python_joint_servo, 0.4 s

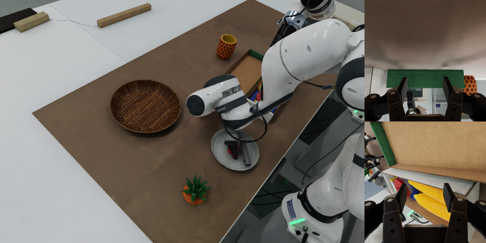R joints 51 10 -33 -127 61 124 -13, 474 -60 96, -12 69 -72, -17 -73 -67, 56. L joints 16 20 -16 -131 -72 120 -37, 512 224 28, 8 -87 -49, 100 9 -1, 59. Camera 237 973 761, 33 -52 -79, -74 -66 13
right.servo_j([0.892, 0.169, -0.582, -2.219, 1.060, 2.162, -0.235])
right.gripper.move(0.056)
left.servo_j([0.281, 0.352, -0.276, -2.288, -1.253, 2.093, -0.637])
left.gripper.move(0.059)

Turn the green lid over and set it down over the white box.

right.servo_j([0.758, 0.274, -0.655, -2.137, 1.163, 1.907, 0.197])
right.gripper.move(0.057)
left.servo_j([0.282, 0.346, -0.277, -2.291, -1.252, 2.089, -0.638])
